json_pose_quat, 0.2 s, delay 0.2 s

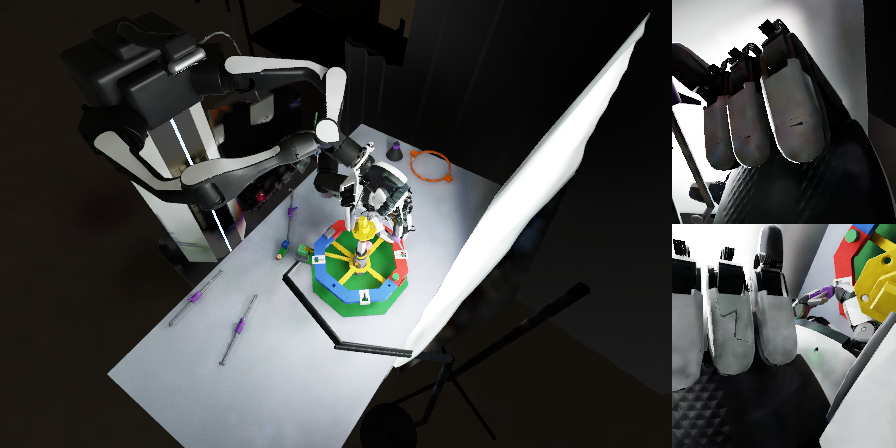R 569 91 331, 28 -57 -77, -77 -61 17, 90, tips 35 125 70, 36 9 77, 23 74 8, 39 72 -5, 53 72 -17. L 588 183 191, 75 -46 -48, 65 66 38, 13, tips 31 -92 69, 31 -52 72, 20 -74 9, 32 -73 -5, 47 -73 -20. Camera 792 -290 1024, -36 40 -84, 74 67 0
{"right": {"position": [0.569, 0.091, 0.331], "rotation": [0.218, 0.859, -0.383, 0.260], "gripper": 0.090, "thumb": [0.035, 0.125, 0.070], "index": [0.036, 0.009, 0.077], "middle": [0.023, 0.074, 0.008], "ring": [0.039, 0.072, -0.005], "little": [0.053, 0.072, -0.017]}, "left": {"position": [0.588, 0.183, 0.191], "rotation": [0.508, 0.410, 0.757, -0.026], "gripper": 0.013, "thumb": [0.031, -0.092, 0.069], "index": [0.031, -0.052, 0.072], "middle": [0.020, -0.074, 0.009], "ring": [0.032, -0.073, -0.005], "little": [0.047, -0.073, -0.020]}}

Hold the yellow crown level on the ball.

{"right": {"position": [0.569, 0.091, 0.330], "gripper": 0.095}, "left": {"position": [0.587, 0.182, 0.176], "rotation": [0.511, 0.411, 0.755, -0.023], "gripper": 0.000, "thumb": [0.031, -0.093, 0.069]}}
